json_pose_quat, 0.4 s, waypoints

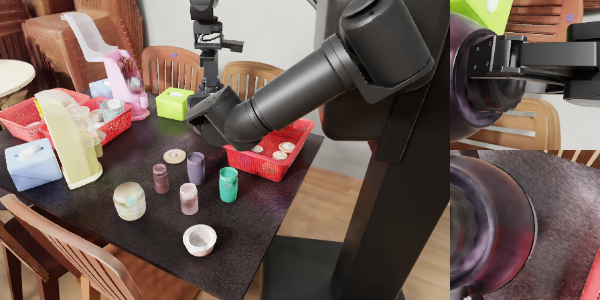R 389 -387 197, -1 0 -100, 1 100 0, 80. L 373 -313 175, 19 -92 -35, -98 -20 -1, 36. Camera 169 759 700, 12 -81 -57, -99 -14 0
{"right": {"position": [0.389, -0.387, 0.197], "rotation": [0.005, -0.003, -1.000, 0.001], "gripper": 0.080}, "left": {"position": [0.373, -0.313, 0.175], "rotation": [0.359, 0.634, -0.523, 0.443], "gripper": 0.036}}

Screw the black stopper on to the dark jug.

{"right": {"position": [0.390, -0.387, 0.193], "rotation": [0.004, -0.003, -1.000, 0.001], "gripper": 0.067}, "left": {"rotation": [0.360, 0.633, -0.523, 0.443], "gripper": 0.019}}
